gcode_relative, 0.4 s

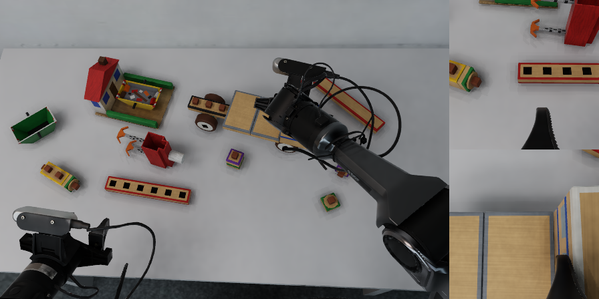R 413 -101 128, 48 -15 -87, -29 -96 1, 31. L 171 274 172, 75 -11 -65, -17 -99 -3, 56. Camera 1 -6 849, 41 6 -91, 1 -100 -6

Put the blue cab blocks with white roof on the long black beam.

T1 G91 G1 X-4.6 Y-1.9 Z-17.6 A-1.3 B2.3 C-0.3 S0.0
T2 G91 G1 X0.0 Y0.0 Z0.0 A0.0 B0.0 C0.0 S56.7
